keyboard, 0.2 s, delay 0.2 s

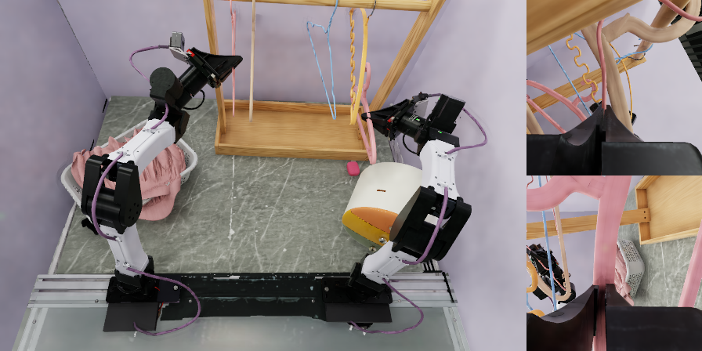R 325 662 603, -63 26 73, 26 96 -12, 8. L -48 536 666, 68 -36 64, 2 -86 -51, 2. Camera 966, 4 86 52, 100 -4 0

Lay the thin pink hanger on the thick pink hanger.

R> a13 f18 w5 l5 x8 L> d1 r11 s6 x2
